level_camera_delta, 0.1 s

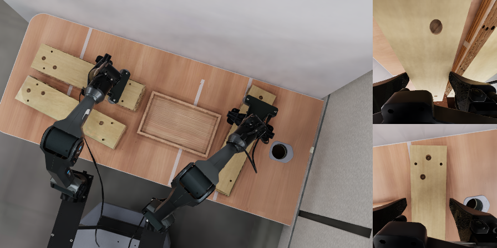R 216 1465 192, 10 98 18, 89 -1 -46, 99. L -312 1439 342, -39 91 17, -38 0 -92, 91. Camera 1521, 0 99 13, 100 0 0

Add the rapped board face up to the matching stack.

R496504494498501503501 L502500501500500499459
